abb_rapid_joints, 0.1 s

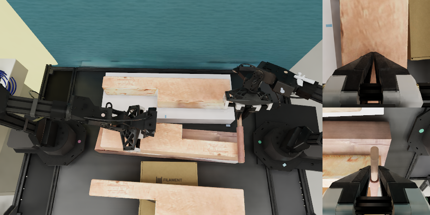R joints -30 -19 32 18 90 55, 70 -250 179, -38 1 -92, -4 -100 1, 10. L joints 0 -12 36 -2 36 5, 0 86 160, -3 -49 -87, -100 5 1, 0. Camera -182 29 915, 35 1 -94, 2 -100 0
T_ROB_R: MoveAbsJ [-30.5,-19.0,32.4,18.3,90.5,55.1], vmax, fine, tool0;
T_ROB_R: g_MoveTo 10.4;
T_ROB_L: MoveAbsJ [0.3,-12.4,36.4,-2.1,36.3,5.1], vmax, fine, tool0;
T_ROB_L: g_MoveTo 0.0;

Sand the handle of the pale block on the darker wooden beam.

T_ROB_R: MoveAbsJ [-32.2,-21.4,34.5,17.6,90.9,54.0], vmax, fine, tool0;
T_ROB_R: g_MoveTo 0.0;
T_ROB_L: MoveAbsJ [0.3,-11.7,37.0,-2.0,37.0,4.9], vmax, fine, tool0;
